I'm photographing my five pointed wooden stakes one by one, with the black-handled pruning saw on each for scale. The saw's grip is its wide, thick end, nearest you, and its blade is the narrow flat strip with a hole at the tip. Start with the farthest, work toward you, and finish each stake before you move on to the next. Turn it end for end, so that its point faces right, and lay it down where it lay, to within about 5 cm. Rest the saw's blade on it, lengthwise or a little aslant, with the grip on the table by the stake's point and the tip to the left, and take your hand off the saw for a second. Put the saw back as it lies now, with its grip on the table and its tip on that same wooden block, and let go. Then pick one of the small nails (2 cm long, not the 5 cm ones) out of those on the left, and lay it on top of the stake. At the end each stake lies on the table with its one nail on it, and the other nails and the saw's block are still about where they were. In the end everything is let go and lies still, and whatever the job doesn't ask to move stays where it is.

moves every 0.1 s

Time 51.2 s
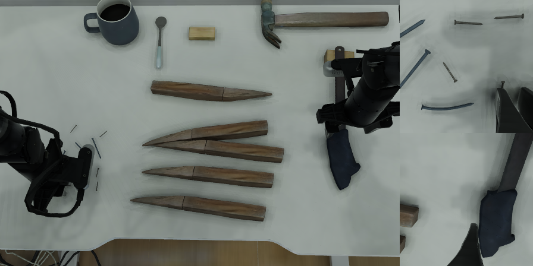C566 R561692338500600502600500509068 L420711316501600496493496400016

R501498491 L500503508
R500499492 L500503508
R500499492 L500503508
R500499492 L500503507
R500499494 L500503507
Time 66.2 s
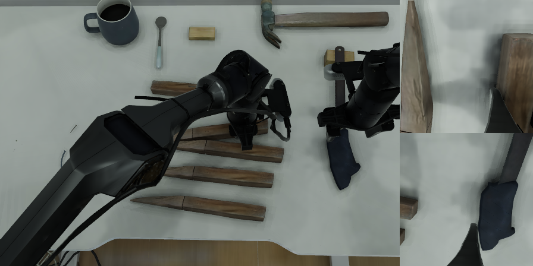C566 R561692336500600500600500509069 L512711347502600499509499400027

L499500499499500501474
L499495499
L499489499
L499474499
L499460499
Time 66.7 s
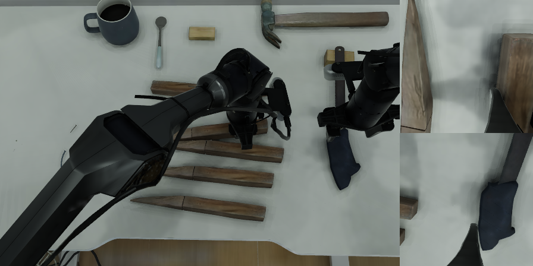C566 R561692336500600500600500509069 L511708347501600498509498400027

L496460500500491500490
L493467501500482500490
L485481502500465500490
L477491503499451501490
L472495505499441500490
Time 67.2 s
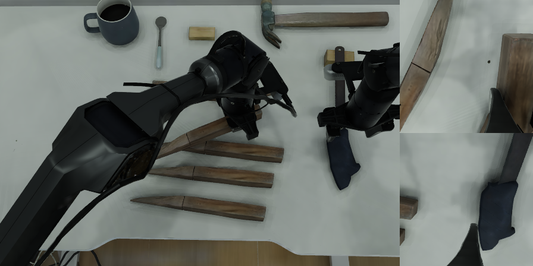C566 R561692336500600500600500509069 L507699347500600497546498411027

L472495508500436500490
L473494510501435499490
L473493510501434499490
L474494509501434499490
L474494508501434498490
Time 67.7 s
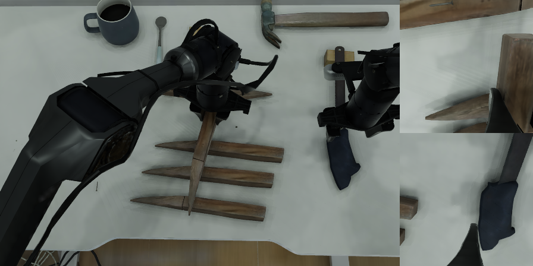C566 R561692336500600500600500509069 L495699350499600498598501481027

L473494508501434498490
L473495508502434498490
L474495508502434498490
L475495507502434497490
R500503500 L476497507502434497490
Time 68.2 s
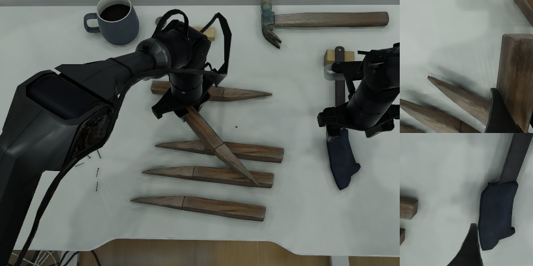C566 R561692336500600500600500509069 L482698353498600500575501566027

R500506500 L476499507502435497490
R499520499 L480510506502444497490
R499534497 L484519504502454497490
R499543498 L491526503501470498490
R499546498 L496531501500483498490
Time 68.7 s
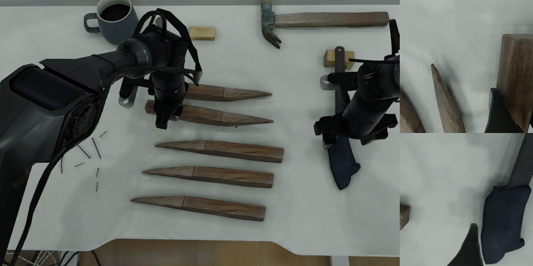C566 R561702335500600499600501509069 L475704356498600503520497598027

R499535499 L498526498499492499490
R498523502 L500516498500496499490
R498511505 L501506500
R498505506 L502502501
R498502506
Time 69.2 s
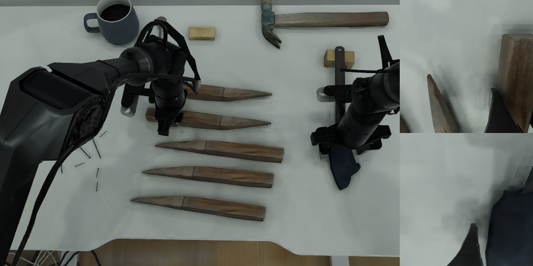C566 R561709334500600498600501509069 L475710355498600503517497598027

R498502505
R498502505
R498502505
R499502504
R500502502
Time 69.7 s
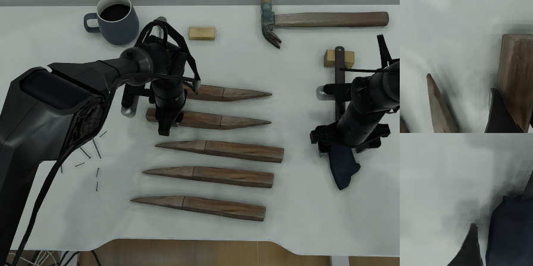C566 R561709335500600499600501508069 L475710355499600503516497599027

R500501500
hold
hold
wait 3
R500500500500501500460 L500499500500500500523
R500500500500501500460 L500500500500500500523
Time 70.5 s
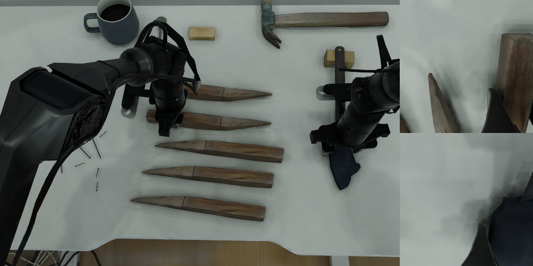C566 R561709335500600499600500508055 L475710355499600503516498599030

R500500500500500500460 L500500500500500500519
R500500500500500500460
R500500500500500500460
R500500500500500500460
hold
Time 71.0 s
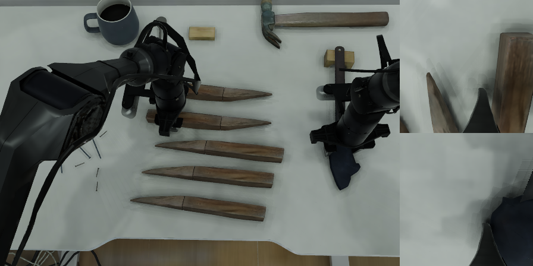C566 R561709335500600499600500508047 L475710355499600503516497599049

R500495500 L500497500
R500490500 L500494500
R499476500500497500490 L498483499500501500500
R498462501500495500490 L498473498500502500500
R495463501499484500490 L489471489499512501500
R491471501498473500490 L480475480499522501500
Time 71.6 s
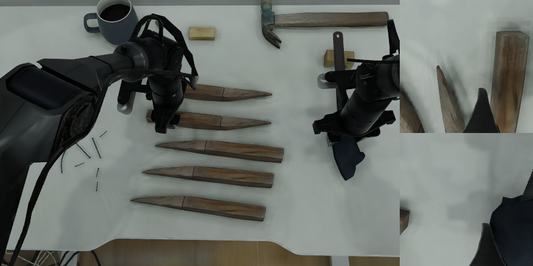C566 R561700337500600501599500517047 L473703353499600503521497598049

R486484503498462499490 L466486465499538501500
R483490508499456499490 L457494457500548501500
R481493511500453500490 L451498453501556500500
R481495511500452500490 L450498452502559500500
R482498509500451499490 L449498452502561500500
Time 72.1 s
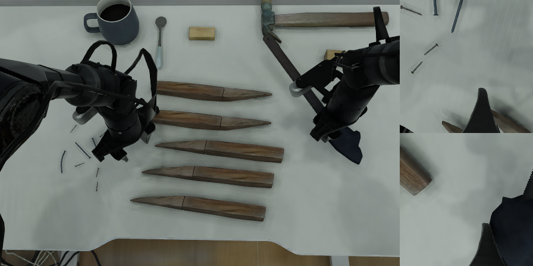C566 R555697342500600501571500571047 L454701333500600499576501564049

R482499508499451499490 L450498453503561500500
R482499509499451499490 L455499459503555500500
R483499509499451499490 L461499465503549500500
R484501508499454500490 L475498480503535500500
R484503507499458500490 L486498490503523500500
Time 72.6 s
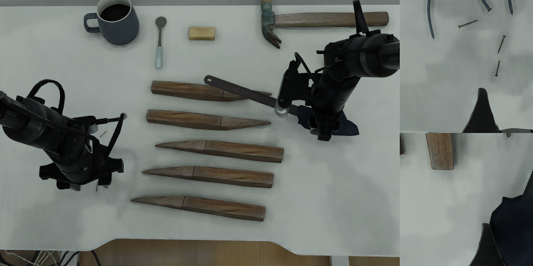C566 R549698347500600501512499599047 L437701316501600499600499507049

R488512504499470500490 L495497499503512500500
R491520502499480500490 L498498502502507500500
R494525500499490501490 L499498503501504500500
R496526500500495501490 L499498503501503500500
R496517502 L500498502501503500500
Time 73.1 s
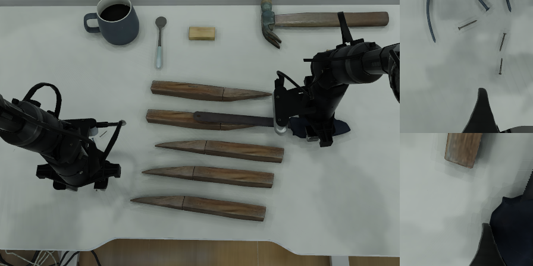C566 R547706346500600499489501599047 L437701316501600500600499500049

R496510503 L500498502
R496503503 L500498502
R496500503
R496498502
R496498502
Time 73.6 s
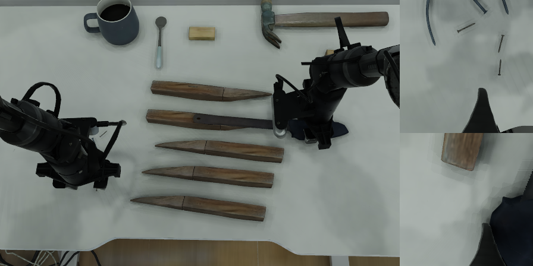C566 R547709347500600499488501599047 L437701316501600500600499498049

R496498502
R497498502
R498499501
hold
hold
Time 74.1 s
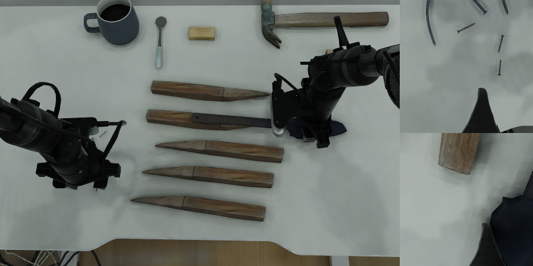C566 R546709347499600500488500599047 L437701316501600500600499498049

hold
R500499500500500500524
R500499500500500500524
R500499500500500500520
hold
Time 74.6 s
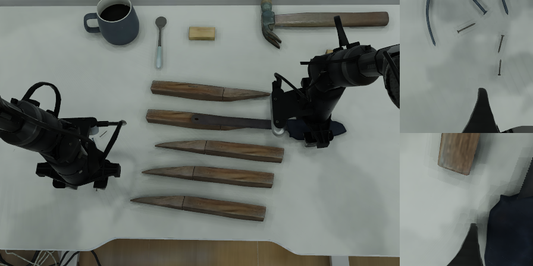C566 R546709347499600500488500599069 L437701316501600500600499498049

R500494500
R500489500
R500473500
R501461498
R502465495
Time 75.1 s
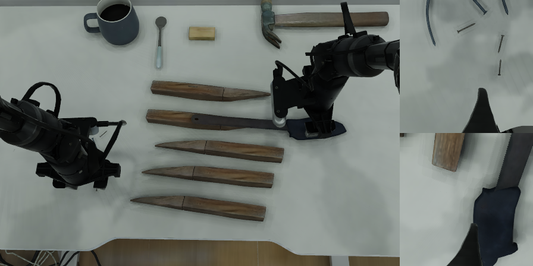C566 R545699350498600503488497599069 L437701316501600500600499498049

R503475492
R503489490497500499500
R503497490497500499500
R503501491497501499500
R503502491497501499500
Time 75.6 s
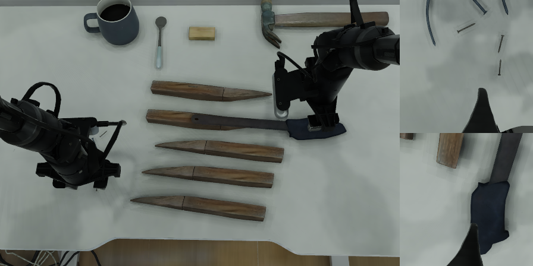C566 R545694350499600503488497599069 L437701316501600500600499498049

R503502492497501499500
R502502493
R501501496
hold
hold
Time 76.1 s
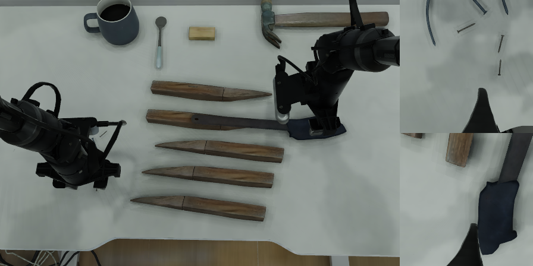C566 R546695348499600500488500599069 L437701316501600500600499498049

hold
hold
R500502500
R500505500
R500517499500499499500
R500528498
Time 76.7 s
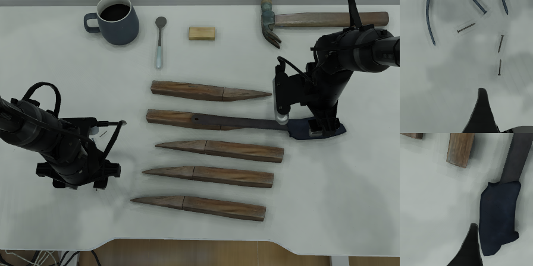C566 R545696347499600499489501599069 L437701316501600500600499498049

R500537497
R500540499
R500531501
R500521502
R500511504
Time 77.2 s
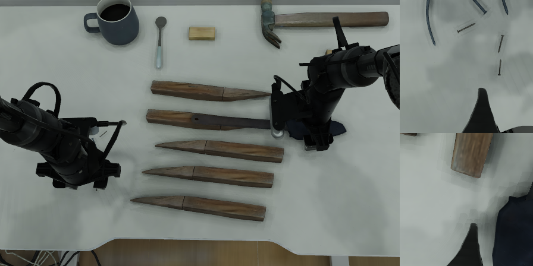C566 R545708345500600498489502599069 L437701316501600500600499498049

R500505506
R500504506
R500503505
R500503505
R500503506
R500503505
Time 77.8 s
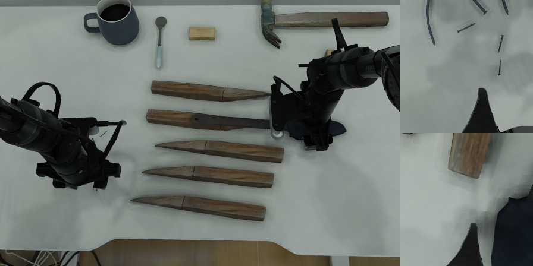C566 R545709345500600499489501599069 L437701316501600500600499498049

R500502504
R500501502
hold
hold
hold
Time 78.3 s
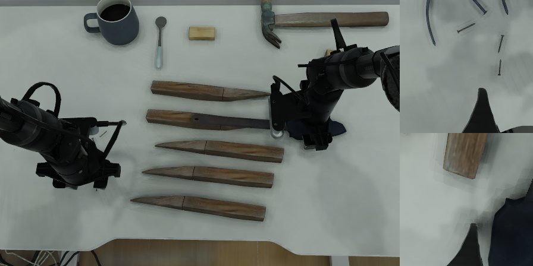C566 R545709346500600500488500599069 L437701316501600500600499498049

R500500500500500499460
R500500500500500499460
R500500500500500499460
R500500499500500500460
R499500499500500500460
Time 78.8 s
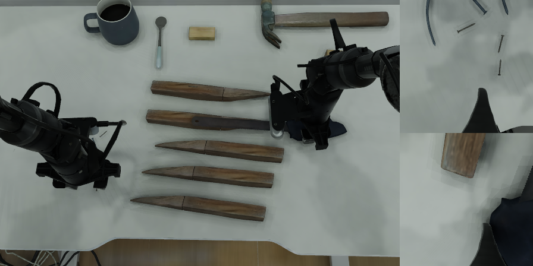C566 R546709347501600500488500599046 L437701316501600500600499498049

R499500499500500500460
R500495499
R500491499
R500479499500501500490
R500466499500502500490
R504467496499511500490
R508474493499520500490
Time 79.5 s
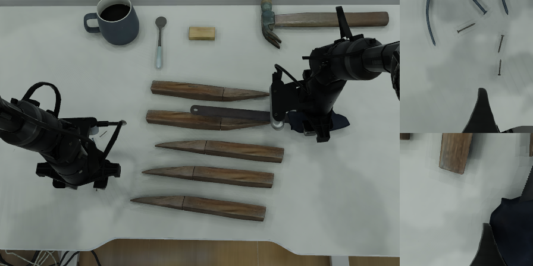C566 R545701348500600502494498600046 L437701316501600500600499498049

R514485489498533501490
R518492487498541501490
R521496487498547501490
R521496488499549502490
R521496490500550502490
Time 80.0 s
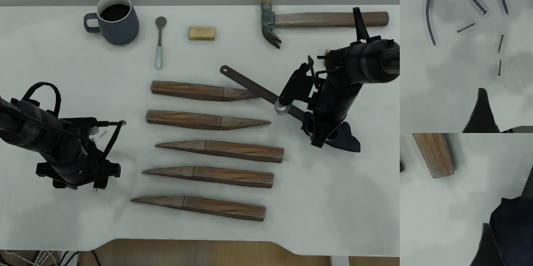C566 R551699342501600498548501588046 L437701316501600500600499498049

R520496491501550502490
R519496492502551502490
R519496492502551502490
R519498492502550502490
R518500493502548502490
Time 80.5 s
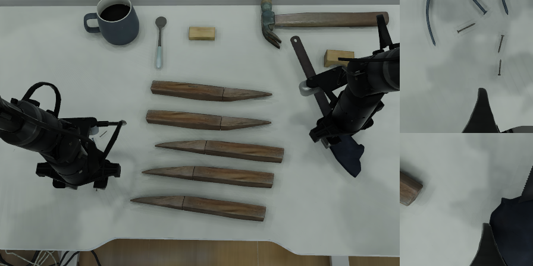C566 R558699337500600499592500539046 L437701316501600500600499498049

R514509494502538502490
R511516496502528501490
R507522498501516501490
R505526497500509501490
R504520497500504501490
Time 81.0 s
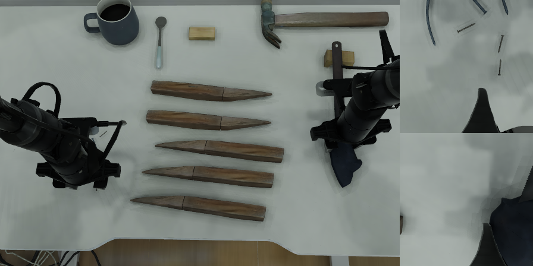C566 R561707336500600501599500510046 L437701316501600500600499498049

R503512500
R502504501
R502501501
R502500501
R502500501
R502500501
R502500501
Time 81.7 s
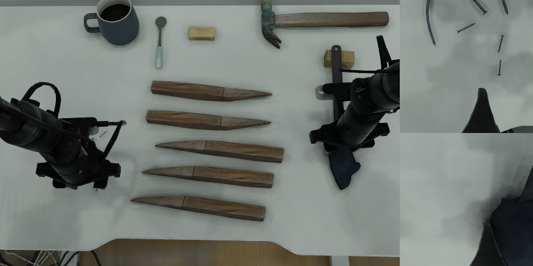C566 R561709336499600501600501510046 L437701316501600500600499498049

R502500501
hold
hold
hold
hold
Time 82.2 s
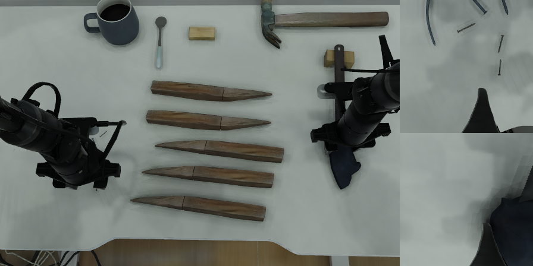C566 R561709336499600501600501508046 L437701316501600500600499498049

R500499499500500499525 L500500500500500500466
R500499499500500499524 L500500500500500500466
R500499499500500500520 L500502500500500500480
L500504501
R500493499 L500512502500499500500
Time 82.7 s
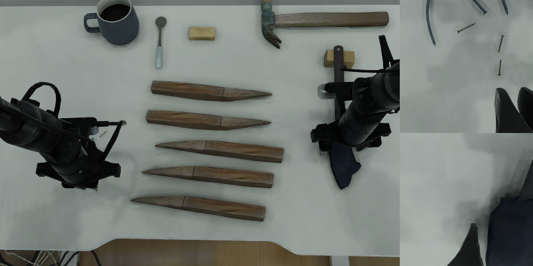C566 R561709336499600501600501508069 L437701316501600500600499498016

R500486499 L500519503
R500467499 L501525503
R500451498 L501526504501498499500
R500455496 L501520504
R500467495 L501514504
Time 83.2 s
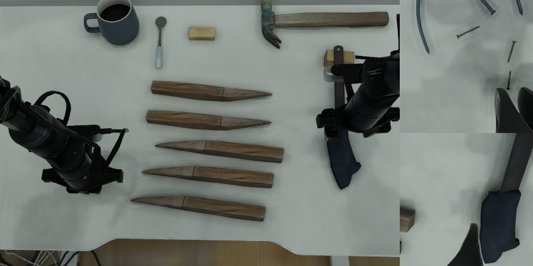C566 R561695338499600504600501508069 L436709316501600500600499499016

R500484494 L501509504
R500493494 L501508503
R500498495 L501508502
R499499496 L501508502
R499499496 L501506502
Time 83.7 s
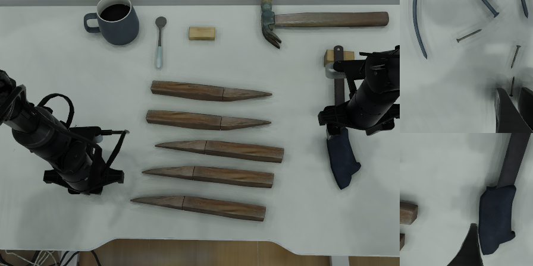C566 R561692337499600503600500508069 L436711317502600500600498499016

R499499496 L501505502
R500499496 L501504502
R500499497 L501503502
L501503502
L501503502
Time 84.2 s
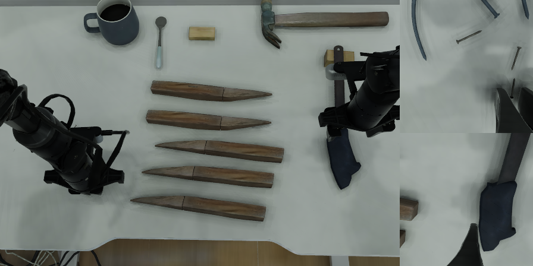C566 R561692336499600502600501508069 L436711317502600501600498499016

L501503502
L501502501
hold
hold
L500500501500500500485
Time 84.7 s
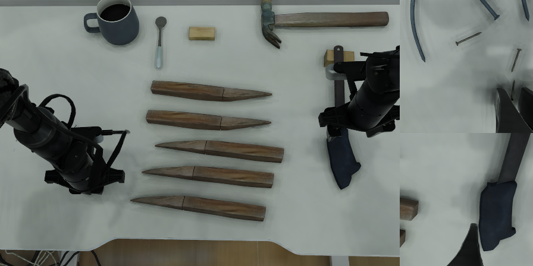C566 R561692336499600502600501508069 L437712317502600501600498500010

L500499501500500500485
hold
hold
hold
hold
L500496499
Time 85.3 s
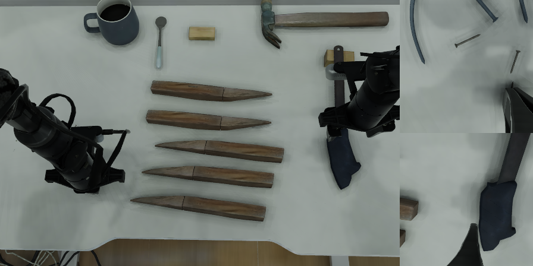C566 R561692336499600502600501508069 L437712317502600501600498499001

L500491499
L500479500
L499468499
L499471497
L499478494
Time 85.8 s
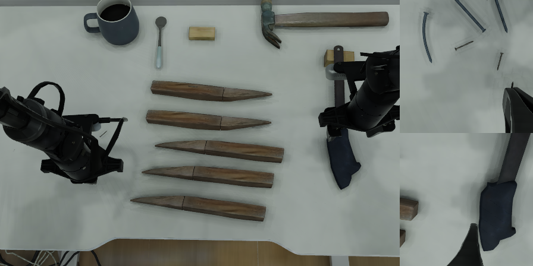C566 R561692336499600502600501508069 L437703320503600504600497499001

L498489492
L498494492
L499497493
L499498494
L499498494
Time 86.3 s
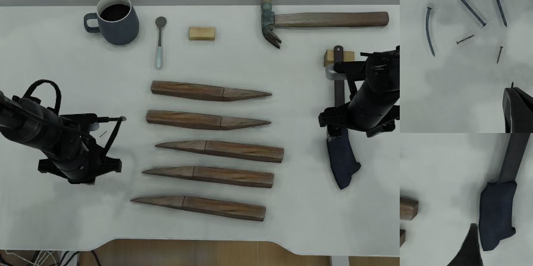C566 R561692336499600502600501508069 L437702319502600502600498499001

L499498494
L499498495
L500499497
hold
hold
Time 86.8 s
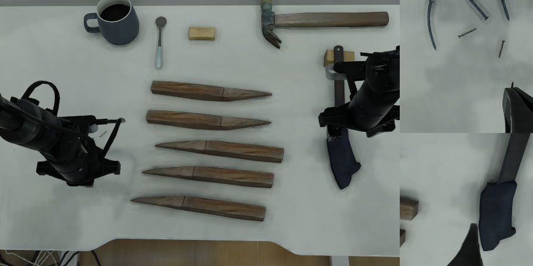C566 R561692336499600502600501508069 L437701318502600501600498500001

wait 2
L503499502500503500500
L506498504500505500500
L519494515500519500500
L532490528501531500500
L548490541501546500500
